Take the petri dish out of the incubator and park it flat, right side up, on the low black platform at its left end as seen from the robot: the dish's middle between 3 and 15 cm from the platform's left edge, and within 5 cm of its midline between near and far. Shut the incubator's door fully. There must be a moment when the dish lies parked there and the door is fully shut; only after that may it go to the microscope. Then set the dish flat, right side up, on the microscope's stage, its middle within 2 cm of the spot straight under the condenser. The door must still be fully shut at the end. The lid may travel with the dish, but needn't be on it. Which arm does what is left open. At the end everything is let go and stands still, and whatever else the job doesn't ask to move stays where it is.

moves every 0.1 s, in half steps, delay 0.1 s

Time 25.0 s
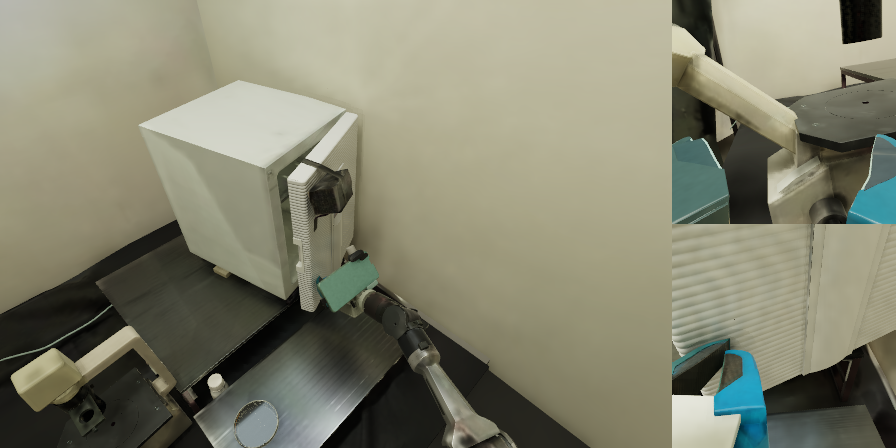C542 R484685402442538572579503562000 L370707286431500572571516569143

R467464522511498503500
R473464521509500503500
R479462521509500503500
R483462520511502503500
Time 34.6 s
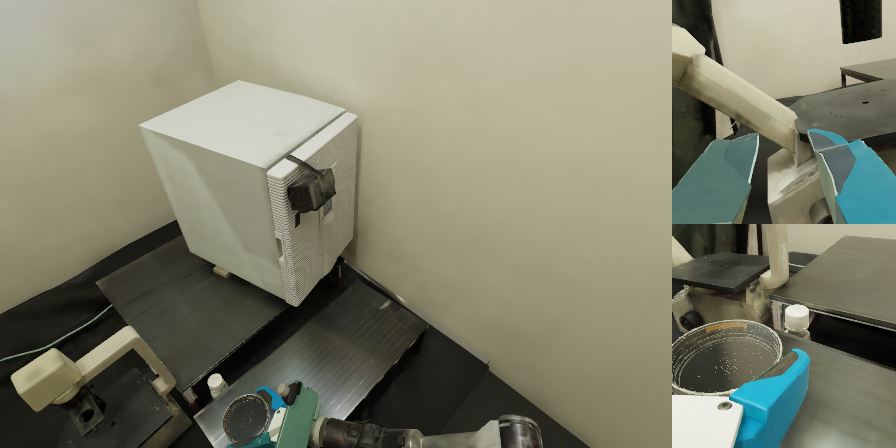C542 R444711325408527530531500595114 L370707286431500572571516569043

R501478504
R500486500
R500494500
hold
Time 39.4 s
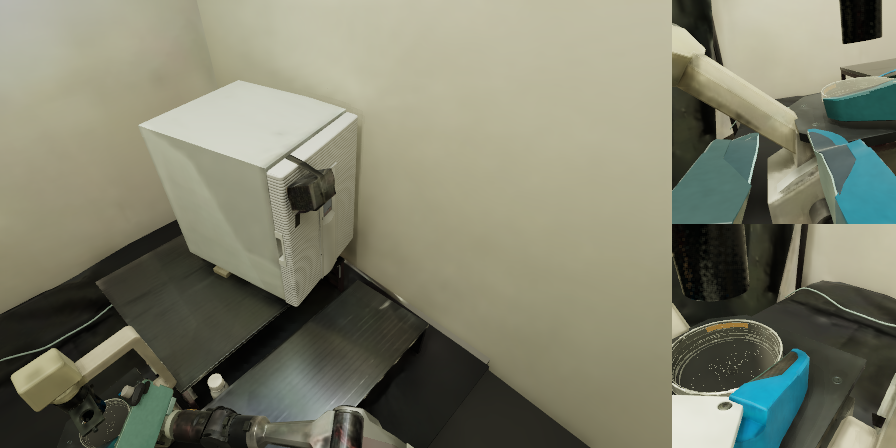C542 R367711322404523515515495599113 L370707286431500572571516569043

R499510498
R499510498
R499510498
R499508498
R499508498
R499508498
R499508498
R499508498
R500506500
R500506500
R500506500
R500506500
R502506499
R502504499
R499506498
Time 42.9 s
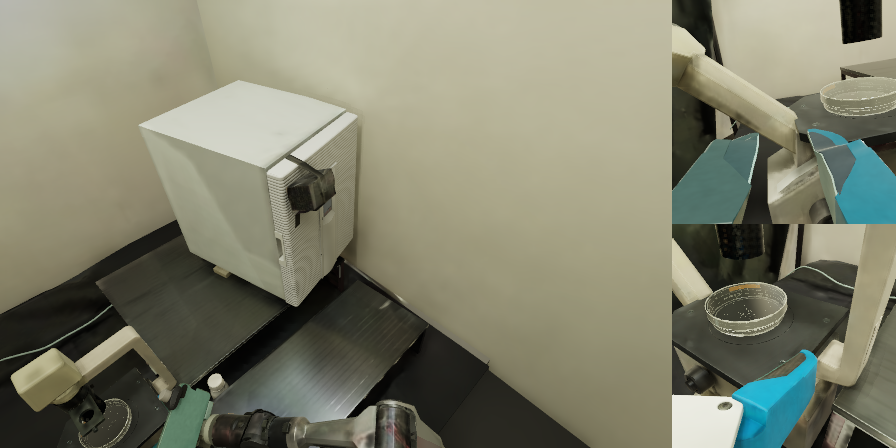C542 R391710319406530516516497599128 L370707286431500572571516569043

R514430490506498513500
R512430490506498513500
R514434490504498513500
R516434489506498513500
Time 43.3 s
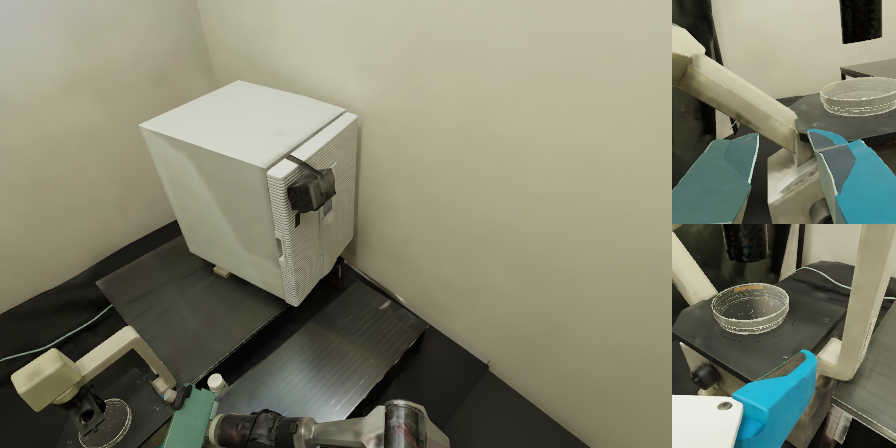C542 R394708318406530516515496599128 L370707286431500572571516569043

R516436489504498513500
R514434490506498513500
R508434491506498513500
R502436493506498513500
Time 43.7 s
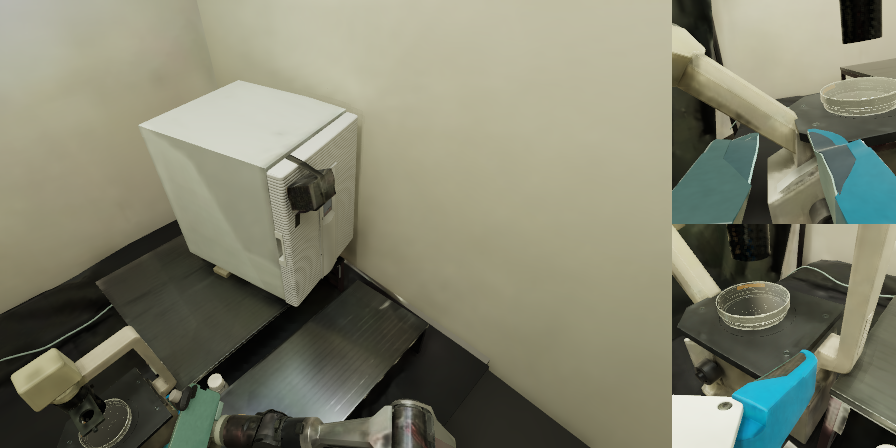C542 R396707317406530515515497599128 L370707286431500572571516569043

R500440494506498513500
R498442494506500513500
R498442494506500513500
R498442494506498513500
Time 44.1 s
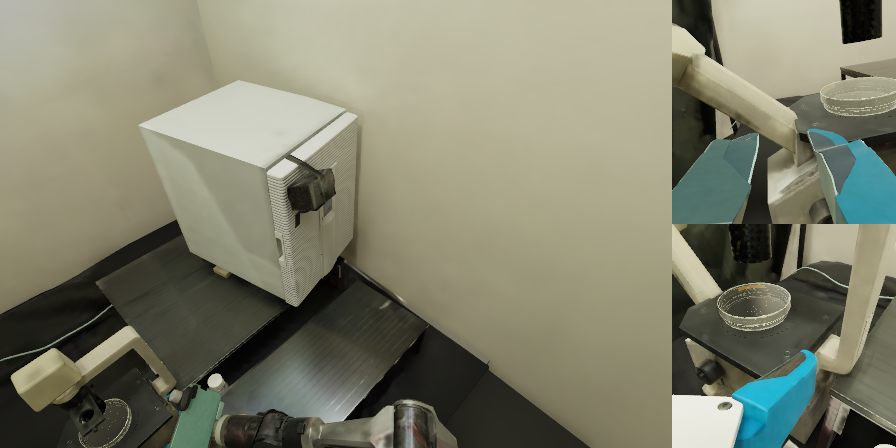C542 R397707317406530515515496599128 L370707286431500572571516569043

R497446497504500513500
R496458499501500510500
R496474501502500508500
R498486501
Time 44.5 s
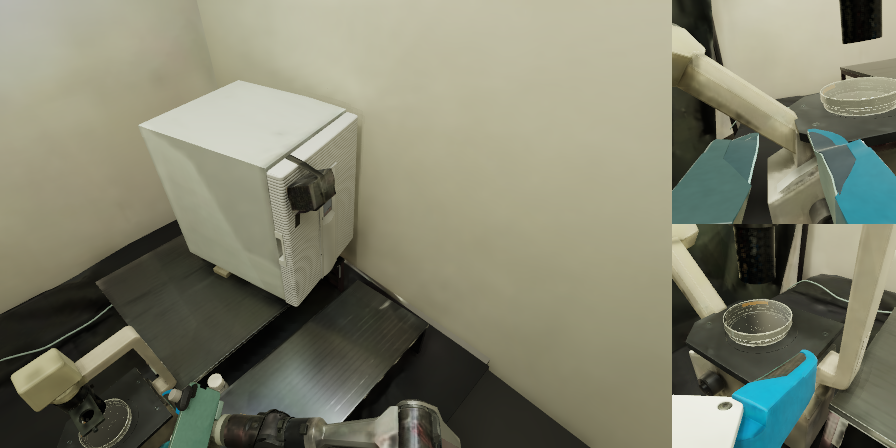C542 R397701316404525516515495599128 L370707286431500572571516569043

R498494501
hold
hold
hold
hold
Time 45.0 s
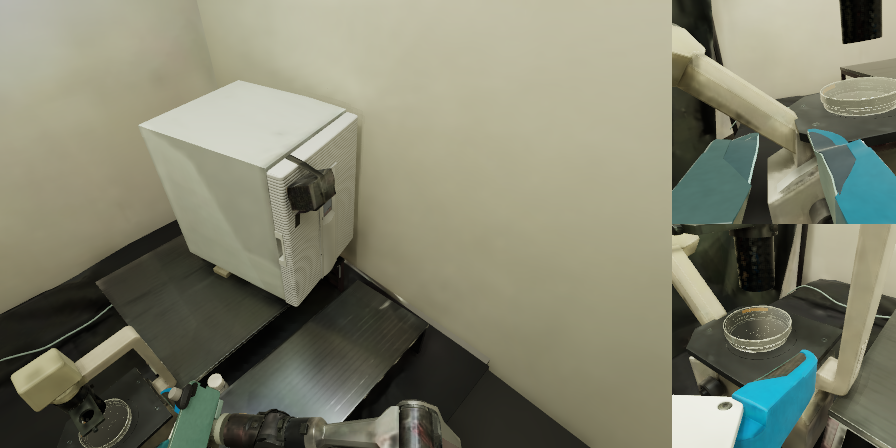C542 R396700316404524516515495599128 L370707286431500572571516569043

hold
hold
hold
hold
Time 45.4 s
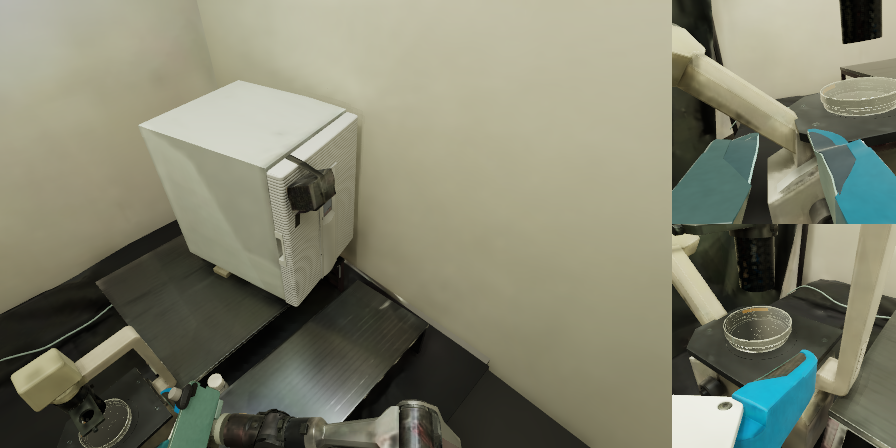C542 R396700316404524516515495599128 L370707286431500572571516569043

hold
hold
hold
hold
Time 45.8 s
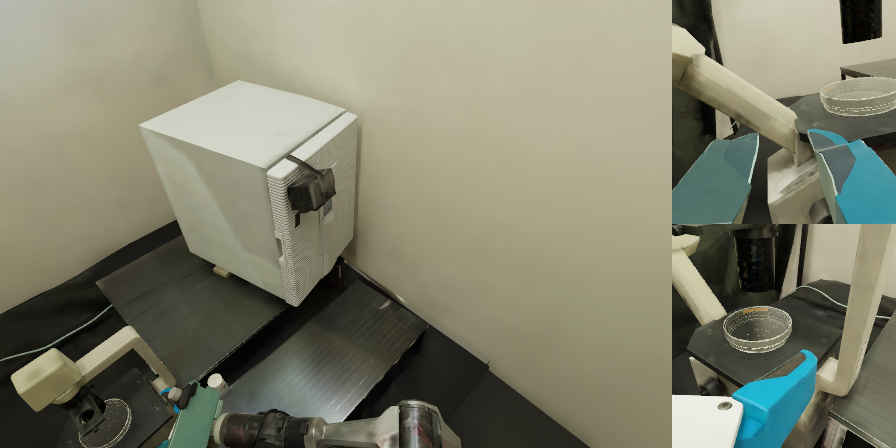C542 R396700316404524516515495599128 L370707286431500572571516569043

hold
hold
hold
hold
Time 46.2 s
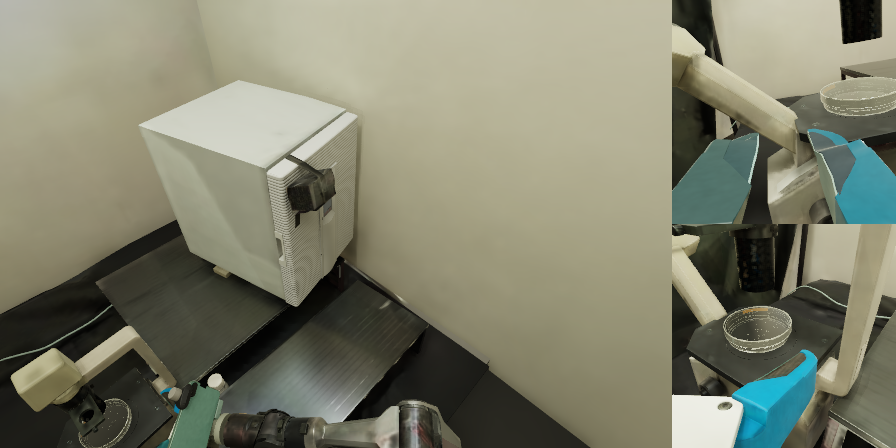C542 R396700316404524516515495599128 L370707286431500572571516569043

done
